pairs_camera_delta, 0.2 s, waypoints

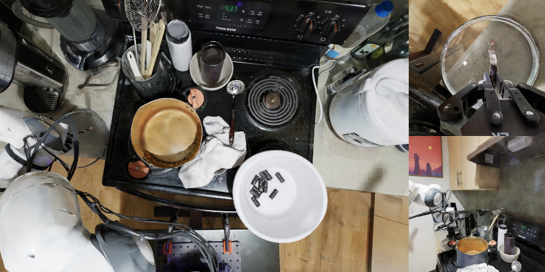R -482 6 859, 0 13 99, -57 -81 11, 13. Camera 861, 1 -11 -99

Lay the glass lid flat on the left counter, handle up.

position x=-5 y=-3 z=+2 rotation rx=+1.1 ry=-0.6 rz=+0.3 grip=-13
